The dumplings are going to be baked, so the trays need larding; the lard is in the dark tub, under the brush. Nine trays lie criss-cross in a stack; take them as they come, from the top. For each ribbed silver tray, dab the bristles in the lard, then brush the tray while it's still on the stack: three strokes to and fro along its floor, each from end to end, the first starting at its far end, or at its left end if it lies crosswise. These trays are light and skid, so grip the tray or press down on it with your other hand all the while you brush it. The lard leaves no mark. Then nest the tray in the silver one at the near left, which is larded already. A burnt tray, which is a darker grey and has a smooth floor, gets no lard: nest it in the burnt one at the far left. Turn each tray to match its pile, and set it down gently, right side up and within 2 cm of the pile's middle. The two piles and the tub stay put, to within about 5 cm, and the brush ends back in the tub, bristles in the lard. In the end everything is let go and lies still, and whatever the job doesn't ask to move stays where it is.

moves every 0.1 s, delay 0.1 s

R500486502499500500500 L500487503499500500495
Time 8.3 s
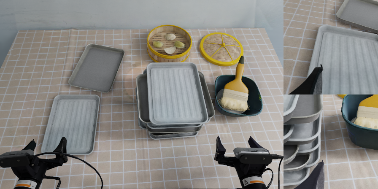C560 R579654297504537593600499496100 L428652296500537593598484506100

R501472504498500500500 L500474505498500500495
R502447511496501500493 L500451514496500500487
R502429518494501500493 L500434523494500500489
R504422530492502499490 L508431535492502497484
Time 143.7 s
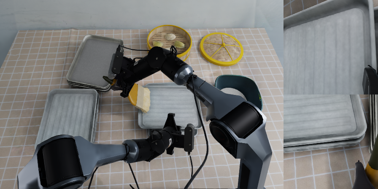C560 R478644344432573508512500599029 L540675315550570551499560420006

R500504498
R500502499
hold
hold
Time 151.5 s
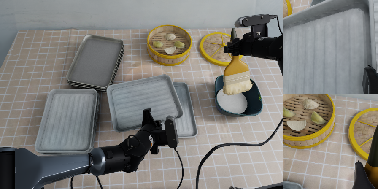C560 R585622372490566574599499514029 L517656314533568565524561424006

R539504498502528502490 L460498518499458502495
R536505496502526502490 L459500520499459502495
R534505494503524501490 L456502520499459503495
R530514496502518501490 L451502522499459503495
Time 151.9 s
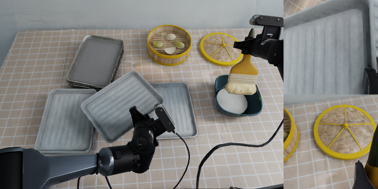C560 R598623372514565575598500481029 L506653319503569572555559441006

R526523498501512500490 L446501525499458504495
R516540500500505499490 L435497523499460501495
R509557501 L426494520499462497495
R503556502 L422497514499468498495
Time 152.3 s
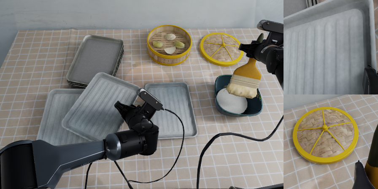C560 R606629371524563574595501468029 L490651326474571566576556469006

R500546502 L420499509499473501495
R499533501 L425512505498478507495
R499526500 L432522504497479510495
R499519500 L452528502497485509495
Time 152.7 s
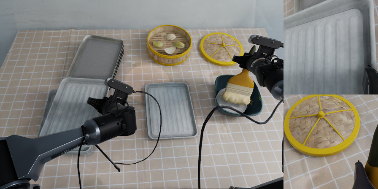C560 R606642371525563574594501467029 L468651330459572555584554492006

R499514499 L469529501498490507495
R499510499 L482522500499495506495
R499510498 L489514500499498505495
R499510498 L491508501499499505495
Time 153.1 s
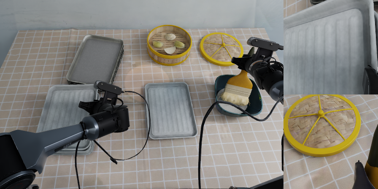C560 R606643372525562574594501467029 L460657330451572549583556500006

R499510498 L491506501499500506495
R499508499 L491506500499500506495
R499505499 L491506500499500506495
R499504499 L492505500499499504495
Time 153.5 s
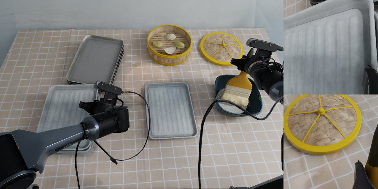C560 R606645371525563574595501467029 L459658330451571550582557500006

R500504499 L494503500499499503495
R500504499 L496501500
R500504499 L497500499
R500504499 L498500499
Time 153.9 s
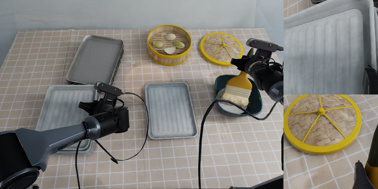C560 R606645372525563574595501468029 L458659330449571549581559500006

R500504499 L498500499
R500503499
R500503499
R500503499
R500503499
R500503499
R500503499
R500502499
R500502499
R500502499
R500502499
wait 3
R500489499 L500504500
R500476499 L500508500
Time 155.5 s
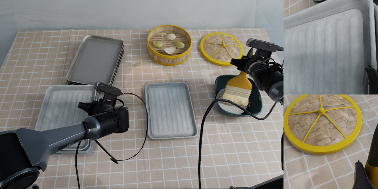C560 R606645371525563574595501468029 L457659330448570549580559500006

R500453500 L501511501
R500427503503500500490 L502511502
R499419506507500500490 L503509502
R499425505509499499490 L504507502
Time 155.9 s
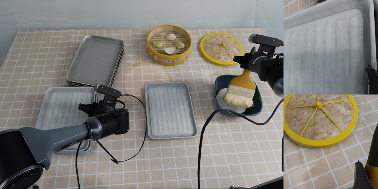C560 R607639370525569568594499467029 L457662330447570548580561500006

R499447504508499499490 L504504501
R499463503507499499490 L503503501
R498469503507499499490 L502500501501501498515
R499470504508500500490 L502498501501501498515
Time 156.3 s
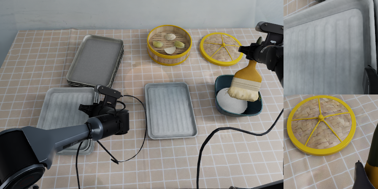C560 R606630371524568569595499467029 L457663330447570548580561500007

R499469504508500500490 L502497501501501498510
R499469505508500499490 L502498501
R499474503507500499490 L507494497
R499484502505500500490 L512490493
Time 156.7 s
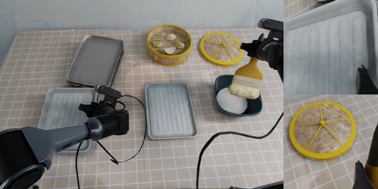C560 R606626371525566571594500467029 L456662330447569549579561500019

R500493501 L514481490500501496500
R500497502 L517474489501502493500
R500498502 L524479494500501489500
R500498501 L531486500499499486500
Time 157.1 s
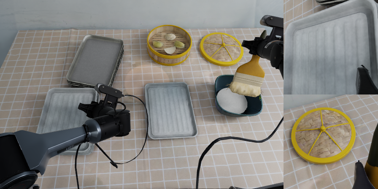C560 R606623371525564573594501467029 L458656328448569550579561499019

L540500507499498480506
L546510511498498476506
L547517513498499468500
L546519514498499461500
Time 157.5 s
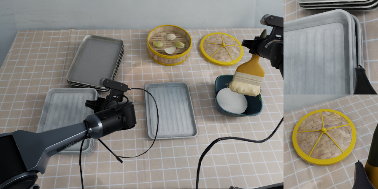C560 R606623372525563573595501467029 L468655330459577549589546500024

L546517515499499457500
L548513515499499456500
L548511514499499455500
L549510514500499455500
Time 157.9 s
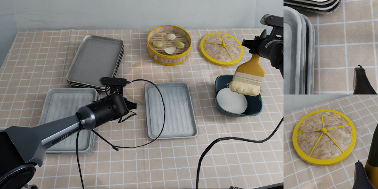C560 R606623372525563573595501467029 L479663335492589545600508502024

L544506514501499460500
L540502513502499464500
L534500513502499471500
L530502513502499476500
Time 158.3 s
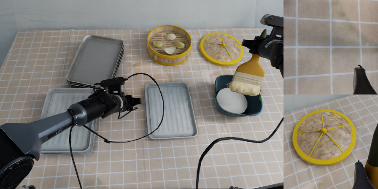C560 R606623372525563573595501467029 L491667338526586543595469503024

L526502513502498481500
L522501513502498484500
L518499512502497487500
L515499513503497489500
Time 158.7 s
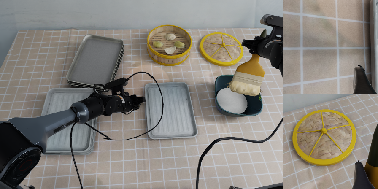C560 R606623372525563573595501467029 L498670339542581541588452503024

L513499513503496490500
L511499514503496491500
L509499514503495492500
L508499514503495493500
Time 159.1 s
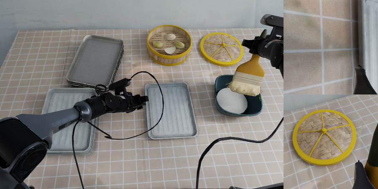C560 R606623372525563573595501467029 L503671340551576540583444502024

L504498512503495496500
L500497511502495498500
L498497510502494499500
L497497510502495499500
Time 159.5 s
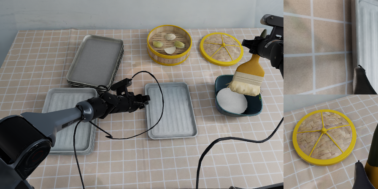C560 R606623372525563573595501467029 L506671341554574541580440502024

L497497510502495500500
L498497509502495500500
L498497508501496499500
L499497505
